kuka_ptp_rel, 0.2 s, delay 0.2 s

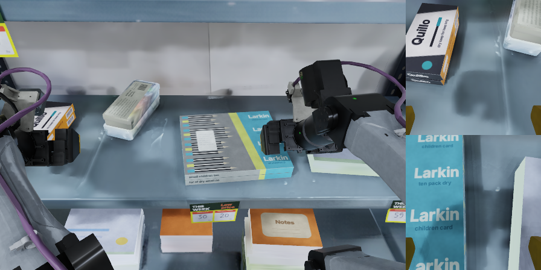R joints 9 53 48 -45 4 4, 262 -198 61, 64 4 -77, 7 -100 1, 93. L joints 41 42 47 -52 33 28, 215 298 98, 79 -4 -61, -3 -100 3, 93. Camera -246 4 510, 76 -1 -65, -1 -100 1

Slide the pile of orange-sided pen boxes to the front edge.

R: PTP_REL {A1 2.62, A2 9.37, A3 7.14, A4 -2.24, A5 0.41, A6 2.00}
L: PTP_REL {A1 0.04, A2 4.47, A3 0.38, A4 2.50, A5 -0.05, A6 1.53}
